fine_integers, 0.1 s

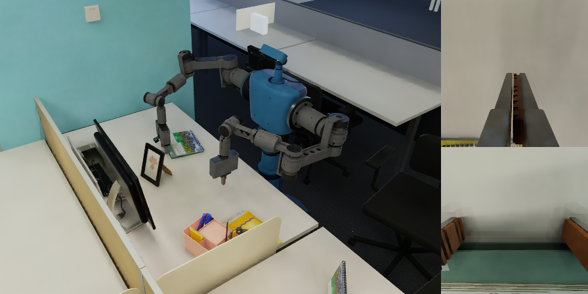R 452 -383 16, 1 0 -100, -21 -98 0, 68. L 392 111 82, 0 -4 -100, -100 -3 0, 0. Camera 1211 1300 1269, -46 -68 -56, -83 56 0
45195,-38282,1623,31238,-3240,137,6753,39175,11090,8168,22346,-21718,465,0

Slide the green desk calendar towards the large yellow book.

45422,-38366,2498,31233,-3281,108,6800,39167,11096,8167,22338,-21725,459,0
